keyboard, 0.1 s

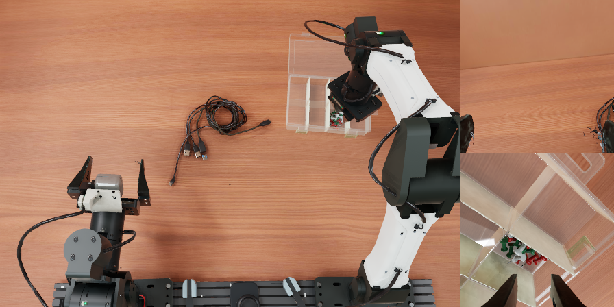R 251 823 349, 1 100 -7, 56 -7 -83, 25. L -224 708 199, 2 9 100, 99 13 -3, 93. Camera 881, -1 96 30, 100 1 0

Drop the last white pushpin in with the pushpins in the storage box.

R> d11 f2 s10 e1 x1
